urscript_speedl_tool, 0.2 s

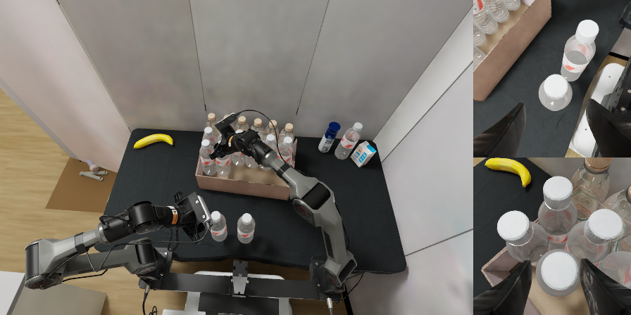R -60 840 574, -42 78 46, 75 1 66, 44. L -104 798 280, 55 78 29, 45 0 -89, 61. Camera 1057, 0 85 53, 100 0 0

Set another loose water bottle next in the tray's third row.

speedl(in_tool([0.002, -0.002, -0.008, 0.00, 0.00, 0.00]), a=5) # right
rq_move(140) # right
speedl(in_tool([0.000, 0.000, 0.000, 0.00, 0.00, 0.00]), a=5) # left
rq_move(96) # left
